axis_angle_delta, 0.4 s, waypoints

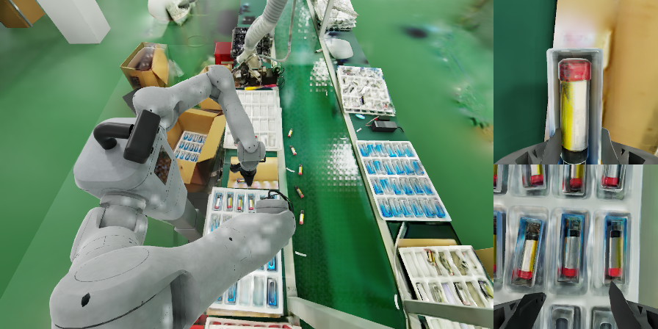R 365 -110 209, 1 21 -98, 100 -3 0, 44. L 298 147 50, -6 0 -100, -9 100 1, 25. Camera 307 -283 917, -1 52 -86, 100 0 -1

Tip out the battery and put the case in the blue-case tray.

right position: -0.1 3.0 -0.6; rotation: 1.00 -0.05 0.01 11.7; gripper: 4.4
left position: 2.1 0.8 4.0; rotation: -0.17 0.50 0.85 28.4; gripper: 1.4
